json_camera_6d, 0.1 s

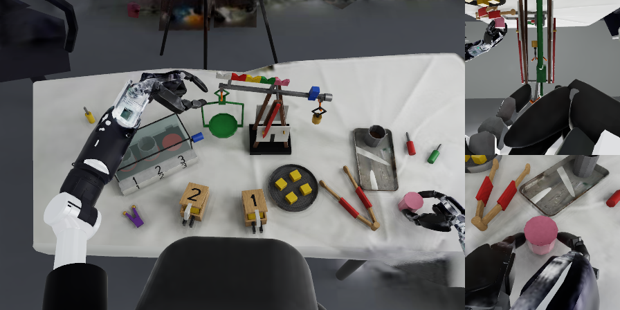R 415 112 929, -54 -17 82, 71 -62 34, 40, tips 20 -8 149, 13 55 147, 0 30 93, -13 21 91, -33 33 93. L -62 -130 890, 98 9 16, 1 -88 47, 25, tips 18 15 147, 29 61 137, 28 31 78, 40 30 74, 52 32 72. Camera 895, 0 -48 -88
{"right": {"position": [0.415, 0.112, 0.929], "rotation": [-0.454, -0.765, -0.457, 0.708, -0.621, 0.336], "gripper": 0.040, "thumb": [0.020, -0.008, 0.149], "index": [0.013, 0.055, 0.147], "middle": [0.000, 0.030, 0.093], "ring": [-0.013, 0.021, 0.091], "little": [-0.033, 0.033, 0.093]}, "left": {"position": [-0.062, -0.130, 0.890], "rotation": [-0.181, 0.459, 0.870, 0.007, -0.884, 0.468], "gripper": 0.025, "thumb": [0.018, 0.015, 0.147], "index": [0.029, 0.061, 0.137], "middle": [0.028, 0.031, 0.078], "ring": [0.040, 0.030, 0.074], "little": [0.052, 0.032, 0.072]}}

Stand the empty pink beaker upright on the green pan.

{"right": {"position": [0.415, 0.108, 0.921], "rotation": [-0.466, -0.764, -0.447, 0.707, -0.625, 0.330], "gripper": 0.014, "thumb": [0.020, -0.008, 0.149], "index": [0.013, 0.055, 0.147], "middle": [0.000, 0.030, 0.093], "ring": [-0.013, 0.021, 0.091], "little": [-0.033, 0.033, 0.093]}, "left": {"position": [-0.067, -0.119, 0.885], "rotation": [-0.211, 0.428, 0.879, 0.024, -0.896, 0.443], "gripper": 0.032, "thumb": [0.018, 0.015, 0.147], "index": [0.029, 0.061, 0.137], "middle": [0.028, 0.031, 0.078], "ring": [0.040, 0.030, 0.074], "little": [0.052, 0.032, 0.072]}}
